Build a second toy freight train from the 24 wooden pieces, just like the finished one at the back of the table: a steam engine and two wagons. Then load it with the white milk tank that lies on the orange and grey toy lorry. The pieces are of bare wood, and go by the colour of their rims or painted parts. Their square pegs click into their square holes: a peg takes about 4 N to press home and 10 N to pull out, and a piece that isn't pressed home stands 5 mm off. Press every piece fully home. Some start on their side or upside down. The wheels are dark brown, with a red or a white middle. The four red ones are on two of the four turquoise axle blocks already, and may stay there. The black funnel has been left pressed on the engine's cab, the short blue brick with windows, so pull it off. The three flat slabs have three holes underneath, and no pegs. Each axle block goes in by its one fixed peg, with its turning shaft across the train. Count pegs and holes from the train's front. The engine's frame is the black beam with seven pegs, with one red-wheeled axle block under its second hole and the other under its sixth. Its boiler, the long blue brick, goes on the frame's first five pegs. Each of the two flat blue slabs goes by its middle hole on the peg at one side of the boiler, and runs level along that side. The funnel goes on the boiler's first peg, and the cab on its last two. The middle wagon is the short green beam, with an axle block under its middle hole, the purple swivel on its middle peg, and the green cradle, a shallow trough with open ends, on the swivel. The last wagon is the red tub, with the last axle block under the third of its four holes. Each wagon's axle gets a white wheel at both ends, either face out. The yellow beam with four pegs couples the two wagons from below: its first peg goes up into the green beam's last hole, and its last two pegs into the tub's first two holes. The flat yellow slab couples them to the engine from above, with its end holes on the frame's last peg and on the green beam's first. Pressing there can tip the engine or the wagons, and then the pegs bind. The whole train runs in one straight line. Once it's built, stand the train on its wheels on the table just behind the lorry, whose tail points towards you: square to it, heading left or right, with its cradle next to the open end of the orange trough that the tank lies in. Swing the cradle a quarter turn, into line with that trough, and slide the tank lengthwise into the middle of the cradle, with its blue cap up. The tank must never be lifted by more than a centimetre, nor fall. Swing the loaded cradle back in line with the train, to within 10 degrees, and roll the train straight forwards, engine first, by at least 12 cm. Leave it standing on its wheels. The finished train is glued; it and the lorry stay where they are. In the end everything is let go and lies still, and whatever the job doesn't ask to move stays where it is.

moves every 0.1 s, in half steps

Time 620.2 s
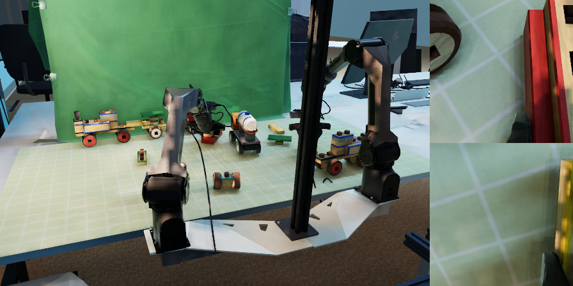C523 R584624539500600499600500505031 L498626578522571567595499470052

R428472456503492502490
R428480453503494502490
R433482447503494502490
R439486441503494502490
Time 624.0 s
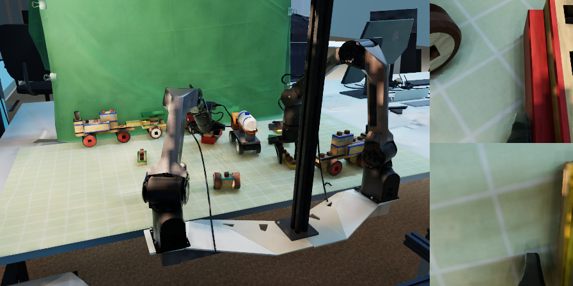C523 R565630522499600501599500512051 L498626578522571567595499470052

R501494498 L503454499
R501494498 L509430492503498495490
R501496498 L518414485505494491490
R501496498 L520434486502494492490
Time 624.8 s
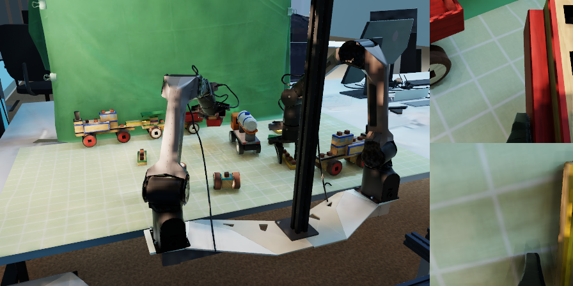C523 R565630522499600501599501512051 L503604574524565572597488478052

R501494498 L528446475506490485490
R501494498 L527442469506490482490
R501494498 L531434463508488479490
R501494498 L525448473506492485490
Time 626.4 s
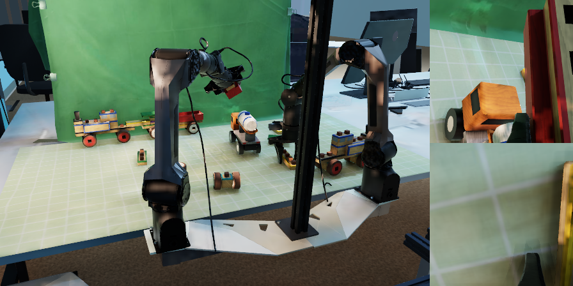C523 R565630522499600501599500512051 L517567547533541585583445494052

R500496500 L520442433506494466490
R500496500 L517448436505496468490
R500474500 L516456433504496465490
R500454500 L516460428503498463490
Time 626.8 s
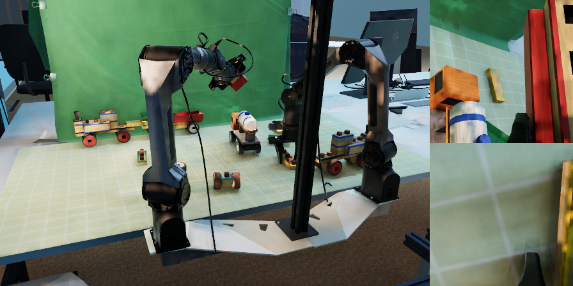C523 R565629522499600500599500512051 L519558536537532587571429496052

R499452502 L514472444502498469490
R497442501498502503523 L514482444501498466490
R495436497499504506523 L514490441500498461490
R481428482493510519512 L515502435498498452490
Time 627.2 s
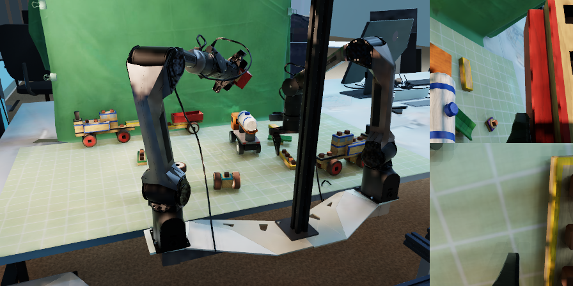C523 R564620522498600501599502512073 L521555525541523588554416497052

R464426470487518530500 L515506435497498450490
R453424461485520538500 L513512438498500452490
R447424460483520541500 L514514441498502455490
R459440471488514532500 L511510458499504469490
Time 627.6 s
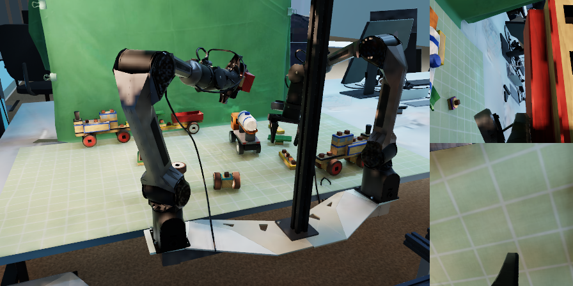C523 R558610516480598495598520501074 L522557515544514589528404501052

R461438472488512532500 L510510459499504469490
R459432471489512535500 L510510455498506468490
R462438473490510533500 L510510459498506471490
R461432472489510535500 L509512457498506471490
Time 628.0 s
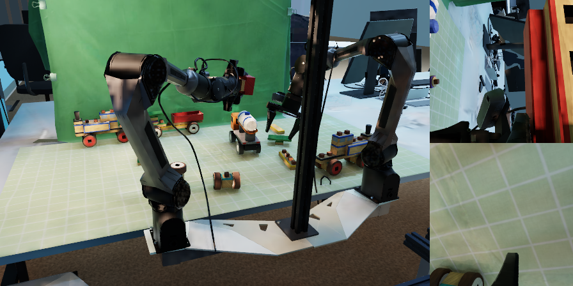C523 R552601512463593492593536493074 L522559508547507588510401503052

R460426470489508535500 L509512452498508468490
R465430473490508533500 L507512456497508473490
R466424471490506533500 L506512455497508470490
R463418472491506536500 L506514450497510470490
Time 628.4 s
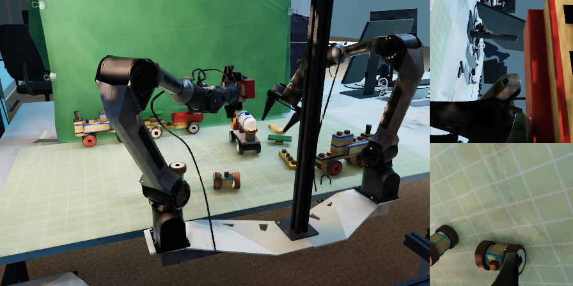C523 R547591508448585489585551487074 L522561501550501587492400506052

R468420472492504534500 L507514453497510473490
R468416472492504537500 L504514454496512472490
R470410471491504539500 L503512451496514472490
R472414472492502537500 L503512451496514472490
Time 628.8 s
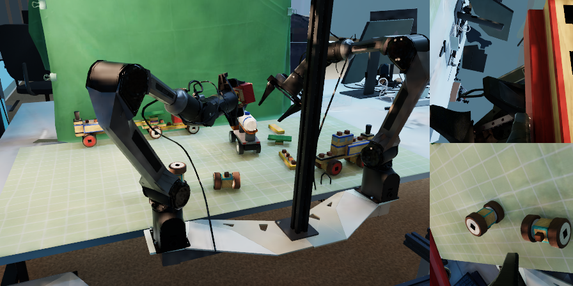C523 R543579504433573487574565482074 L521563493553495585475404510052

R468412467493498540500 L503512451495514474490
R463412464494496543500 L502512453496514475490
R467426469497496537500 L503510463498512480490
R460442474499494537500 L507506476500508488490
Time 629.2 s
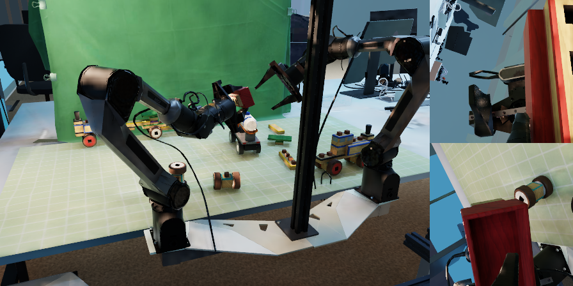C523 R538568499420558485560577480074 L520564486556489582462409514052

R455458478500492535500 L509502489501506498490
R455466483500492535500 L509500496
R467474493501496526500 L508502498
R470488499501500519500 L507504500
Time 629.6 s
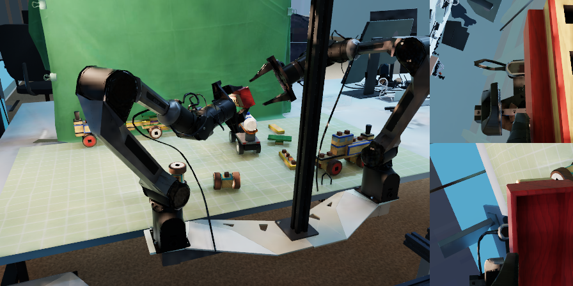C523 R532563496413546481549585483074 L521564485557488582460410515052

R470500503501500514500 L507504500
R470504503501500514500 L507504500
R474504505499502513500 L507504500
R476502505500502512500 L507504500
